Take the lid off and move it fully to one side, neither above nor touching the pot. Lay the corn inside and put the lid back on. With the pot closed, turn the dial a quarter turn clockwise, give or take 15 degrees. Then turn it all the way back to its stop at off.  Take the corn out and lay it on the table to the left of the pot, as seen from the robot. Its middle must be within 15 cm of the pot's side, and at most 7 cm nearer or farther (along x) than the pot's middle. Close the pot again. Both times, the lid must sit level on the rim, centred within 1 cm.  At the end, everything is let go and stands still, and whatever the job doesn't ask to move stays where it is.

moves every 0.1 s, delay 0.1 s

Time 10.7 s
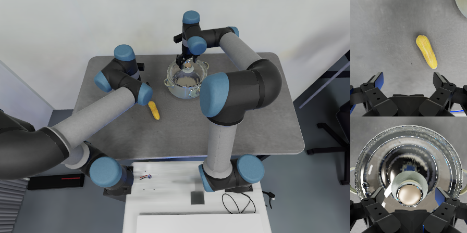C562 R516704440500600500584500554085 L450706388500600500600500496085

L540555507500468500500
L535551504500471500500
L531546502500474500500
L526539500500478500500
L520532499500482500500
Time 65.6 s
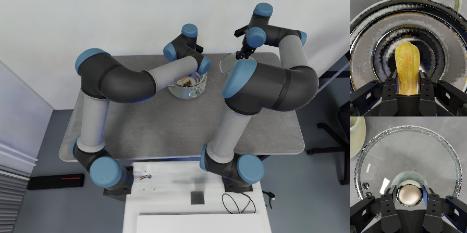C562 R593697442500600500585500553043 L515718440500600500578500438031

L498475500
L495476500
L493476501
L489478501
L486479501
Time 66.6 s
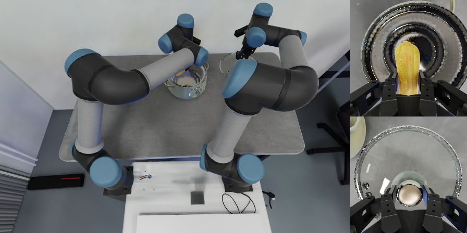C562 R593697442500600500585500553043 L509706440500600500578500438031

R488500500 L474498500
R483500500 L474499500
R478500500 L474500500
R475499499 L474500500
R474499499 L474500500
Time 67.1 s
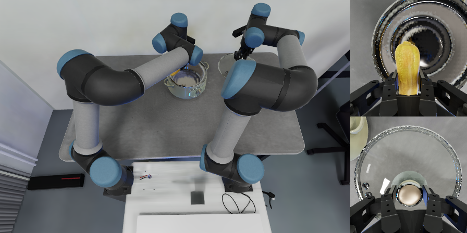C562 R590697442500600500585500553043 L502705439500600500578500438031

R473498499 L474500500
R474498500 L475501500
R474497500 L475501500
R473497500 L474501500
R473497500 L474501500
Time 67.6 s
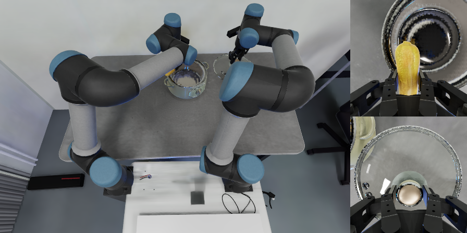C562 R583697442500600499585501553043 L495705439500600500578500438031

R473498500 L474501501
R473498499 L474501501
R473498499 L474501500
R472498499 L474500500
R473497500 L475500500
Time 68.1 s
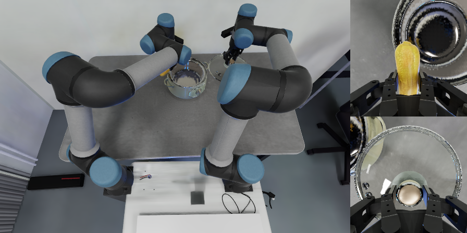C562 R575697442500600499585501553043 L486705439500600500578500438031

R473497500 L475500500
R473497500 L475501500
R473497500 L474501500
R473497500 L474501500
R473497500 L474501500
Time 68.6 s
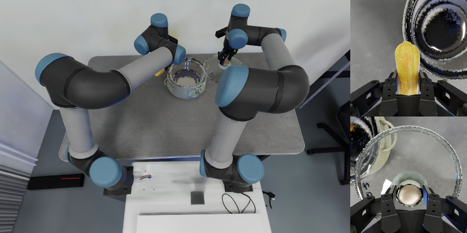C562 R568698441500600499585501553043 L479705439500600500578500438031

R473497500 L474501500
R473497500 L474501500
R473497500 L475501500
R473497501 L475501500
R473498501 L475501500
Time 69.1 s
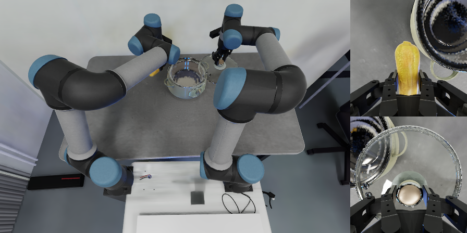C562 R561697441500600499585500553043 L472705439500600500578500438031

R473498501 L475502500
R473499501 L475502500
R473499500 L475504500
R473500500 L475506500
R473500500 L476509500
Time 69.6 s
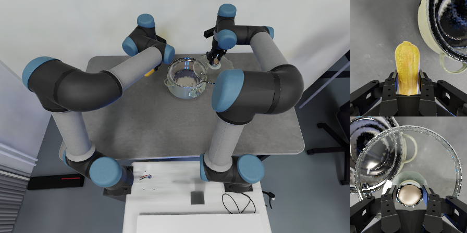C562 R554697441500600500585500553043 L465706438500600500578500438031

R473500500 L478512500
R473500500 L480515500
R473500501 L482517500
R473500501 L485520500
R473500501 L487522500
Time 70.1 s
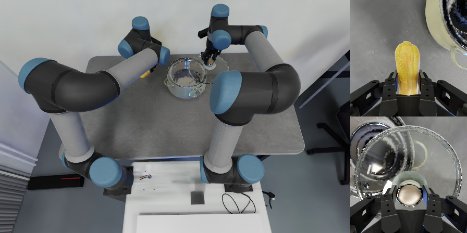C562 R546697441500600500585500553043 L458709438500600501578500438031

R473500500 L490525500
R473500500 L493526499
R473500500 L495528499
R473500500 L497528499
R473500500 L498529499
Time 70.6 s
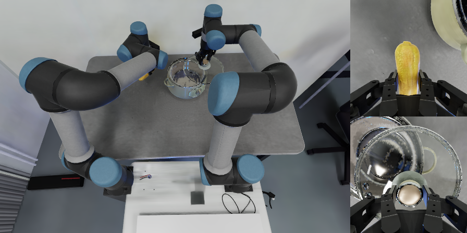C562 R538697441500600500585500553043 L456716438501600501578500438031

R473500500 L498529500
R472500500 L499529500
R472500500 L499529500
R472500500 L499529499
R473500500 L499528499
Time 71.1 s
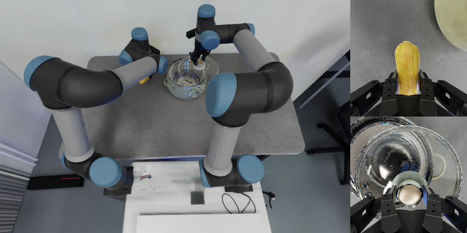C562 R531697440500600500585500553043 L456722438501600501578500438031

R473500500 L499528499
R474500500 L499527499
R475500500 L499526499
R477500500 L499525499
R479500500 L499523499
